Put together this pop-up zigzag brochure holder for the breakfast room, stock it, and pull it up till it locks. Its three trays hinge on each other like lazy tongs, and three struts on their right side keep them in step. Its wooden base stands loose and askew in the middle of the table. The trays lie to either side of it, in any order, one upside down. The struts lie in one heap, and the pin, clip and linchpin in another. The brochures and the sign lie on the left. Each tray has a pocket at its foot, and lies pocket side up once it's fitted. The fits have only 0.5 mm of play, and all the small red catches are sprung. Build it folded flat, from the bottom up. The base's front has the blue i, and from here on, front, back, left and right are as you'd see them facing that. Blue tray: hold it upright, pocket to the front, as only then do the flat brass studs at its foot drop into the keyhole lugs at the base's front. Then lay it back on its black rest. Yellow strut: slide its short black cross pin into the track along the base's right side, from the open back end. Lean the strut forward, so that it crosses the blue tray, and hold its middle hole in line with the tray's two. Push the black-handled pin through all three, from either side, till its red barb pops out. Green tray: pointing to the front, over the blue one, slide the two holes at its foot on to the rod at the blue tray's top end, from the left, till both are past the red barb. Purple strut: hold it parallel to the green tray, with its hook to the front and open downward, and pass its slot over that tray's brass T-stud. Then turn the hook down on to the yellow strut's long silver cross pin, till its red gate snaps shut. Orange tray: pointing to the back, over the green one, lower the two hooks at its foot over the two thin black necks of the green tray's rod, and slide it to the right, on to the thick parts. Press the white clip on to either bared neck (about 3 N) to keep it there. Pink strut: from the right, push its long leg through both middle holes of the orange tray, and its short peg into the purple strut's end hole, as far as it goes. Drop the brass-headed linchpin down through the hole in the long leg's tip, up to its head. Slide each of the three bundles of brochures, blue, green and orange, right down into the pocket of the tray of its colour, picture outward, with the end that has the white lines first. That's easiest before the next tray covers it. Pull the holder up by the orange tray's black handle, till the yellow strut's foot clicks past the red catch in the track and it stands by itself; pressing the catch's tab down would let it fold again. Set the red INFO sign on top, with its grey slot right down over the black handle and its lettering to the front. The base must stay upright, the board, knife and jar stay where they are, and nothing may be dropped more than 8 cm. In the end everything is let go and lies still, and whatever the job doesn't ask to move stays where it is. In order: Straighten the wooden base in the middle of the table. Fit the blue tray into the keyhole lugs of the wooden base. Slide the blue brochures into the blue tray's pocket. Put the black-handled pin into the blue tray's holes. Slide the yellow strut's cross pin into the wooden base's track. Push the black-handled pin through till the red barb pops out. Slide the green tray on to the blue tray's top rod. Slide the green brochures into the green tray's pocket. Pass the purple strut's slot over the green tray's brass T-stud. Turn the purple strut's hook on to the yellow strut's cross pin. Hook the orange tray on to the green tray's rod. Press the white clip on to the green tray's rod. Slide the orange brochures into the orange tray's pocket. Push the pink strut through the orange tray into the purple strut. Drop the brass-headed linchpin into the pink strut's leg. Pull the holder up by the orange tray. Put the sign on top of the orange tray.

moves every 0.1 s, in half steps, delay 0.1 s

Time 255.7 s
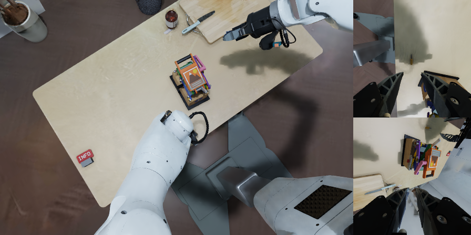C581 R538662342433574503439446442014e651607302 L509705273520597516434501576040e481583213

Re500486500 L507516498500502500500
L506516499498504501500
L504514501
L503508503
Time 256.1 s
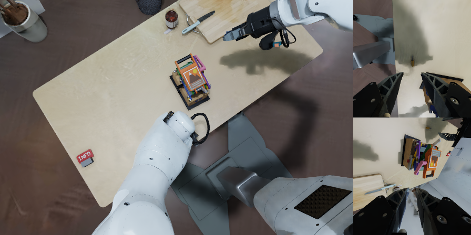C581 R538662342433574503439446442014e651606302 L510708273519597515436501576040e481584215

hold
hold
hold
hold
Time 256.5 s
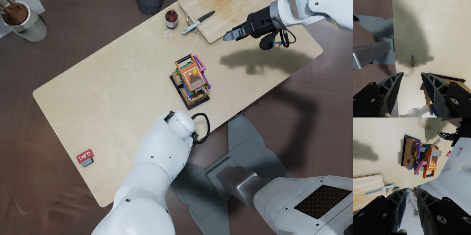C581 R538662342433574503439446442014e651606302 L510709273519597514436502577040e481585216

hold
hold
L503518505500498500490
L504536507500496498490
L509548506499496498494
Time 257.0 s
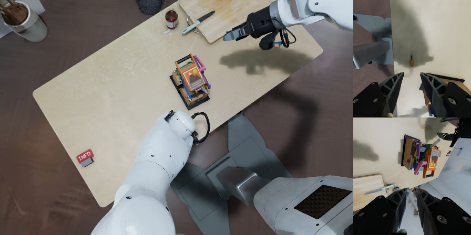C581 R538662342433574503439446442014e651606302 L511712274519597515435501576032e481587217

L509548506
L511542507499496498500
L508532502
L506526501
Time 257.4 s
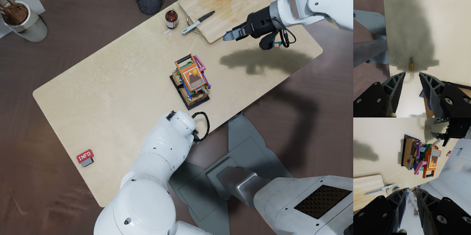C581 R538662342433574503439446442014e651606302 L512720275520597515433502574031e482593221

L505522503
L506518501
L504516501
L504510501
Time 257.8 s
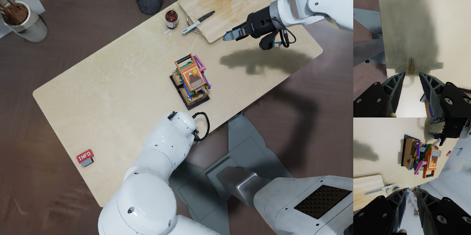C581 R538662342433574503439446442014e651606302 L513723276520597515433502574031e482596223

L502510500
L503512503
L504514501
L502508500
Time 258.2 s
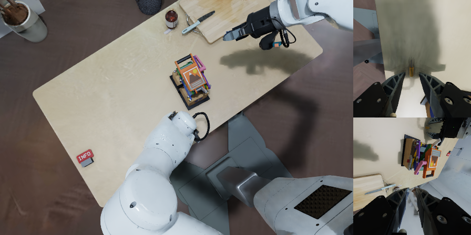C581 R538662342433574503439446442014e651606302 L514726276520597515433502574031e482597224

hold
hold
hold
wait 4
L501500496500500500469
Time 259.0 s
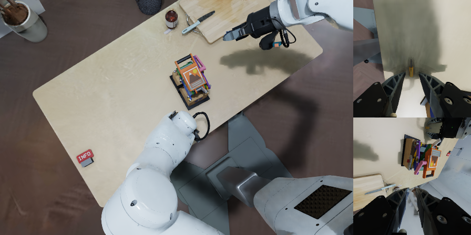C581 R538662342433574503439446442014e651606302 L514726277520597515433502574031e482598225

L501498496500500500469
L501500496500500500483
L499500498500500500492
L499500498500500500492
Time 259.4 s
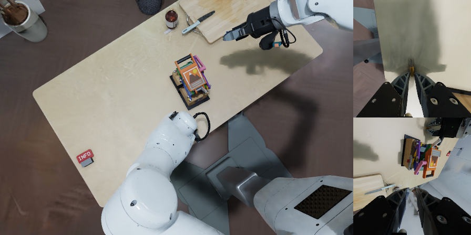C581 R538662342433574503439446442014e651606302 L514726276520597515433502574008e482597224

L499500498500500500492
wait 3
L500474500
L500450500
L497438514512498493492
L495440521525496483492
L489446522528494478492
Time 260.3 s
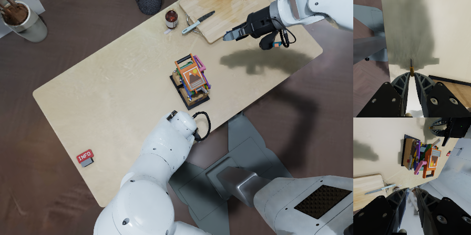C581 R538662342433574503439446442014e651606302 L514715278526594524433500574008e479593217

L489452522528492476492
L488454526530492478492
L490456526528494478492
L489456528528494476492
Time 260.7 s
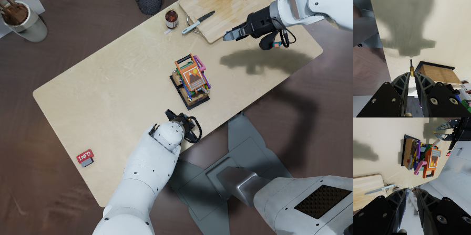C581 R538662342433574503439446442014e651606302 L513705283539581543430496571008e474594205

L485456529530494478492
L485458529530494478492
L486456532530494478492
L484460531528494478492
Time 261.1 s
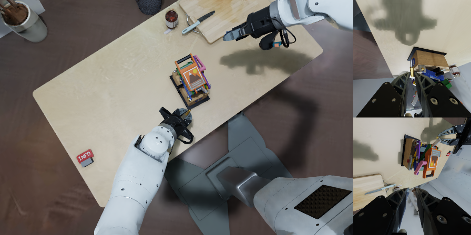C581 R538662342433574503439446442014e651606302 L511697289548565559427493568008e471597197

L486458532528494476492
L484460531528494476492
L484462531530494478492
L484462531530494478492
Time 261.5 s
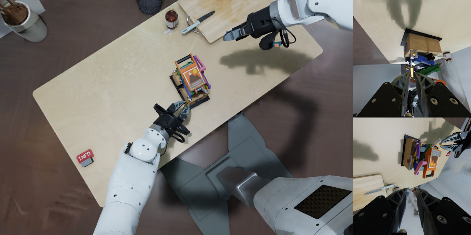C581 R538662342433574503439446442014e651606302 L508688295555542572423492564008e470603194

L487462530528494478492
L486462532528494478492
L488462532528494478492
L488464532528494478492
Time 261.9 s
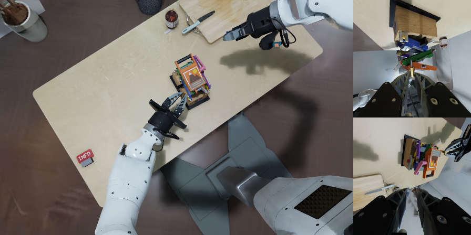C581 R538662342433574503439446442014e651606302 L505677302557513581419492558008e469612195

L489464530528496478492e504560509
L490466533528496478492e508568508
L486462534530494476492
L491470529526494479492
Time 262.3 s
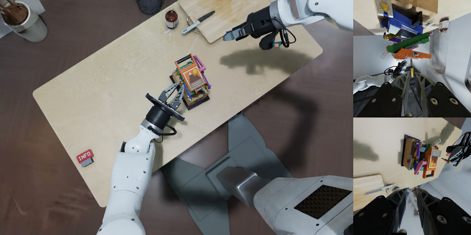C581 R538662342433574503439446442014e651606302 L503670308555490583416493554008e470621198

L495476528521496482492
L501492521513498491492e513552505
L504506515507498496492e513548497
L497510512505496495492
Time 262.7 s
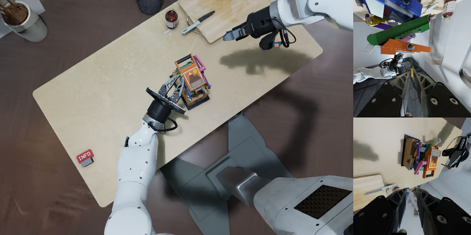C581 R538662342433574503439446442014e651606302 L503666312552474582415494552008e473630201

L502508509
L503502505
Le504512493
Le502512492
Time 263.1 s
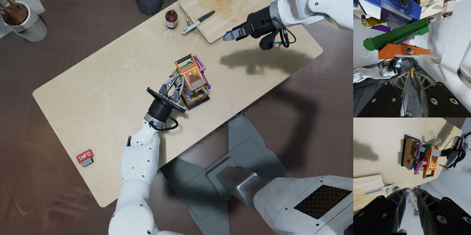C581 R538662342433574503439446442014e651606302 L504667313551472581415494552008e474634201

L496500501
L498500501
hold
hold
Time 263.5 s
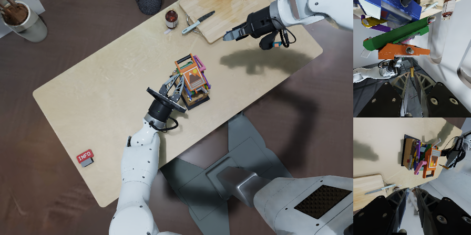C581 R538662342433574503439446442014e651606302 L503667313550472582414494551008e474635200

hold
hold
hold
L501504502497502497492
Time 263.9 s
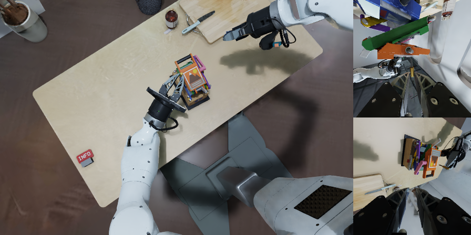C581 R538662342433574503439446442014e651606302 L503667313550472582414494551008e474635200

L503508505491502496492
L503510503494500499492
L502508500e505520489
L500506498e505520489
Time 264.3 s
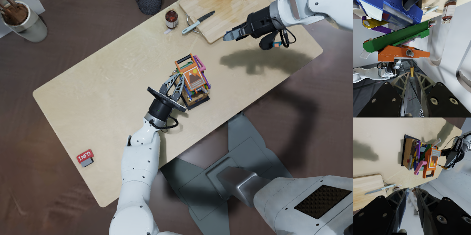C581 R538662342433574503439446442014e651606302 L504669314551474582414497552008e474635200

L494502499
hold
hold
hold
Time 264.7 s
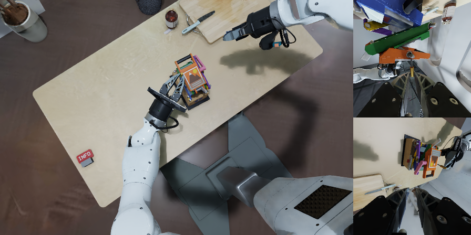C581 R538662342433574503439446442014e651606302 L504669314550474583414497551008e475638199

hold
L499500498502502500492
hold
L500502500
L502504500
L502506500e507522489
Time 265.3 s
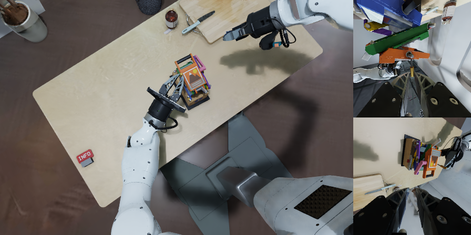C581 R538662342433574503439446442014e651606302 L503670314551474582414497552008e475638199

L500506500e509526488
L496504499
L497506497
L499506498
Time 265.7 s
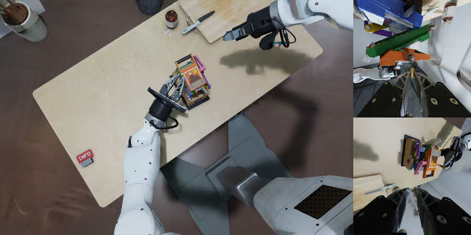C581 R538662342433574503439446442014e651606302 L503671314551474582415497552008e476641198

L499506498
L500508500e510522494
L500510500e512526493
L498512500
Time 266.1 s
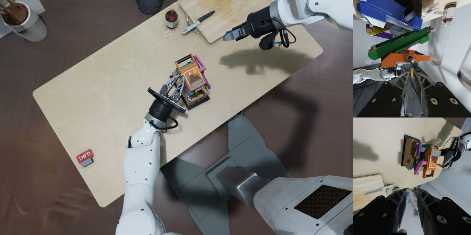C581 R538662342433574503439446442014e651606302 L504672314551474582415496552008e477643197

L498514500
L498512500
L498512500
L498512500e511522497
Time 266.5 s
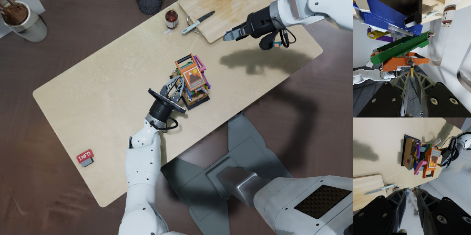C581 R538662342433574503439446442014e651606302 L504674314551474582415497552008e478646197

L498512500e512524495
L496508499
L498504500
hold
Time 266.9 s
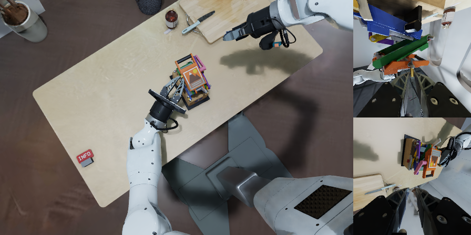C581 R538662342433574503439446442014e651606302 L504676314551474582415497552008e480648197

hold
L498500500500500502514
L498500500500500502509
L499500498500502500506
hold
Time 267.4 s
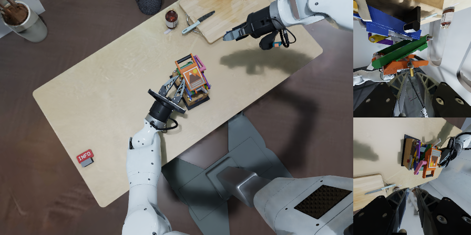C581 R538662342433574503439446442014e651606302 L503675314551474582415496552017e480648197

hold
hold
hold
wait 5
R495500497505494497513 L486506480500500500540
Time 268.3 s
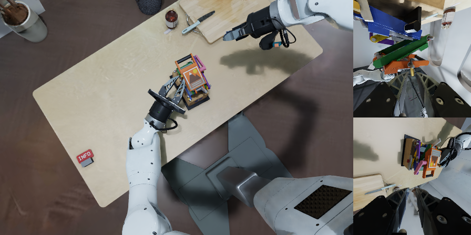C581 R538662342433574503439446442014e650606302 L503676314552474582415496553017e480648196

R489500493510488494513 L473514459500500500540
R482498489514478491508 L461516458486500490540
R478498489519472488500 L458512467472504481529
R474498490521470489500 L462500477468506478517
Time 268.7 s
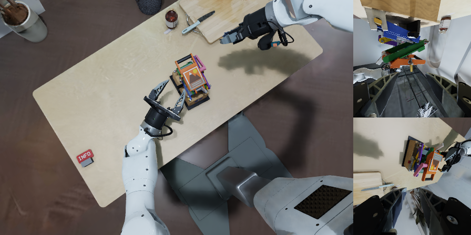C581 R535662340437578501445457429026e646605304 L497679307551479583416509554072e478646191

R474496488521470489500 L462496480470504480506
R474496488519470488500e459472507 L463494485472502481500
R474494488519470488500e458464504 L463496485470502478500
R477498492522472487500 L464496485470502478500
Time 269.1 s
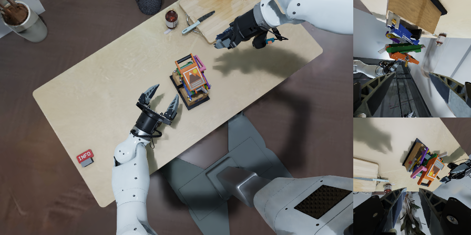C581 R529662337444583499460472413026e638601305 L490679304551490586421534551077e475641186

R478500490522472487500 L462496487470500478500
R476500488520470486500 L462496487470500478500
R476498488519470488500e452456495 L462496487470498478500
R476498490519472488500e451448490 L462496489470496478500
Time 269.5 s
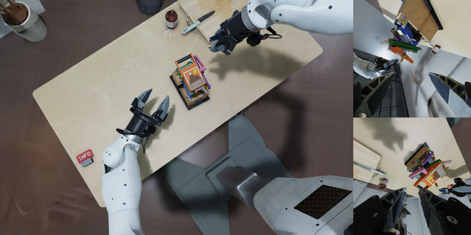C581 R524662334451587500479488403026e630596305 L482679301550500587429557540077e473637182

R481498495524472485500 L462496489470496478500
R479498493522470487500 L461496491470496478500
R476500490519470488500 L459496490470494478500
R477500492522472487500e447456479 L457496490470492478500
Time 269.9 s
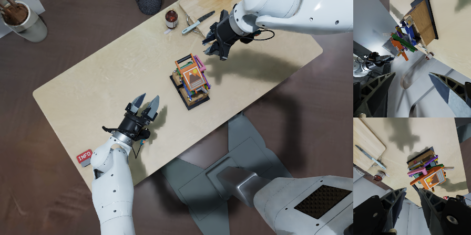C581 R520662332459591504500504400026e620588303 L475678299548512587440576523077e472633180

R478500490522472487500e446454477 L457496490470492478500
R479498495522470487500 L457496490470492478500
R479500495522470487500 L457496492472490479500
R477502492522472487500 L455496489472488479500
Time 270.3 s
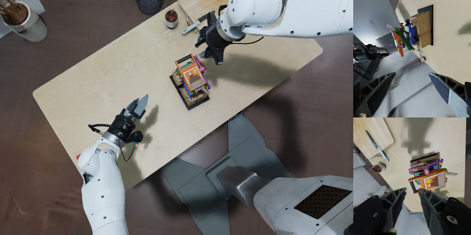C581 R515662330466594510522518404026e610582299 L467678297546523586453588502077e471629178

R476502490521472489500 L458496488472488479500
R479504493519474490500 L456494487472486481500
R483506496515478489500 L458496488472486481500
R485516503510486492500 L458496486472486479500
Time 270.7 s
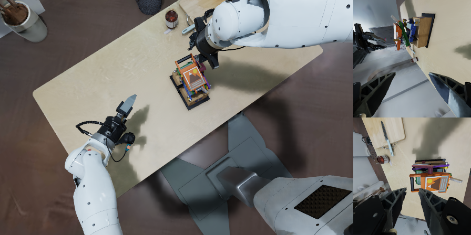C581 R510663328471594516542527413026e603580296 L460679294543534584469593478077e470627178

R486524505507492498500 L458498486474484479500
R497520505 L459500484474482481500
R500510502 L462504480472482481500
L462504478472482481500
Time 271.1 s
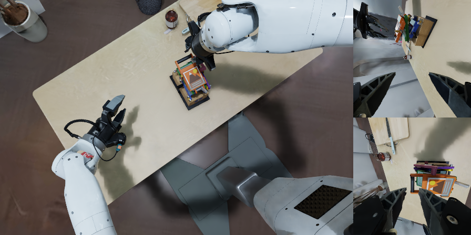C581 R509666328471594517545529416026e600580295 L452679291539544581488590457077e470624178

L462504478474482481500
L462504478474480481500
L462506478474480481500
L464508477476478482500
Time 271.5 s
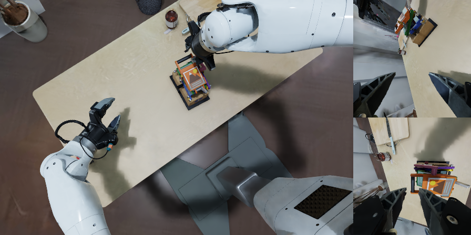C581 R508666328471594518545529416026e600580295 L445680287536553577508580441077e469622178

L464508477475478484500
L467510474473478483500
L465508475475476484500
L469510476476474482500
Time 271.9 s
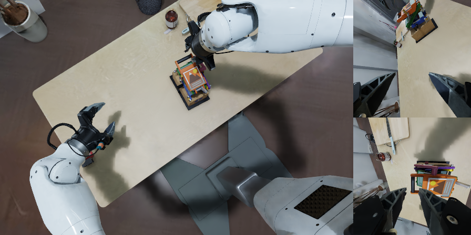C581 R508666329471594518545529416026e599580295 L439682282531563572529566430077e469620179

L469510474476474482500
L471510475477474484500
L471512475477474486500
L474512471477472484500
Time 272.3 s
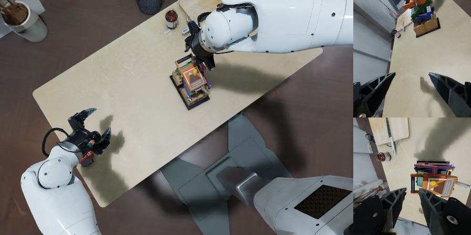C581 R508666329471594518545529416026e599580295 L433684278527570566548551428077e469619179

L472512471479472485500
L474514471479472487500
L472514471479470487500
L476514472480470487500
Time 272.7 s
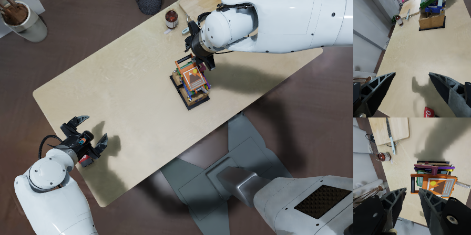C581 R508666329471594518545529416026e599580295 L427687272521578559569531435077e469618180

L476514470480470489500
L479516468478468489500
L479514468480468489500
L479514468482468489500
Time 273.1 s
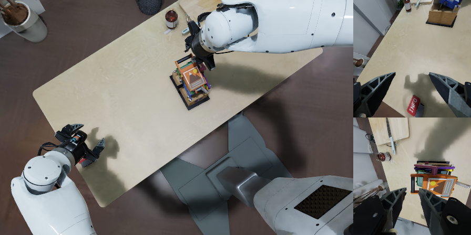C581 R508666329471594518545529416026e599580295 L423691266515585551585516449077e469618180

L477516466482468489500
L477516466482466489500
L479516468481466491500
L478516472483466494500
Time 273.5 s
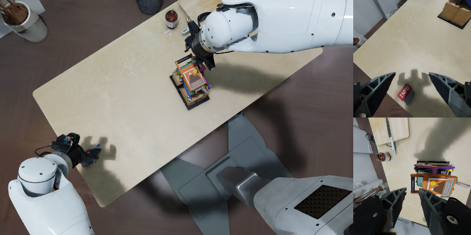C581 R508666329471594518545529416026e599580295 L418694259510590543595504470077e469617180

L478516472485466494500
L478516470485466494500
L481518469485464494500
L480518471485464494500
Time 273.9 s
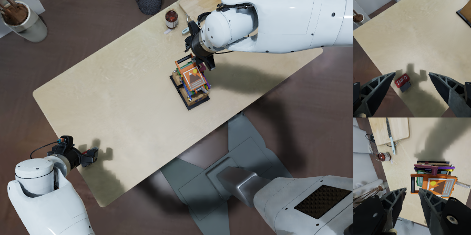C581 R508666329471594518545529416026e599580295 L414697253503594534600498495077e469618180

L480518471487464495500
L480516471486464497500
L481518469486464499500
L480518473488464499500
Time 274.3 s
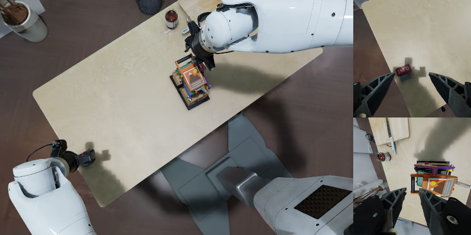C581 R508666329471594518545529416026e599580295 L409701247498597525597497522077e469619181

L481520475490466500500
L490512483492478498500
L493512486494482499500
L491512487494482501500
